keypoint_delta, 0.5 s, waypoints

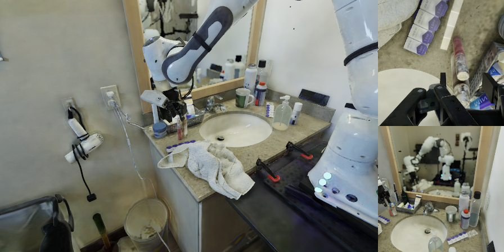R -60 404 745, 21 96 19, -73 2 68, 50. Camera 523, -1 52 85, 100 3 0

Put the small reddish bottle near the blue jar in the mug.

R504518502492502502498500496
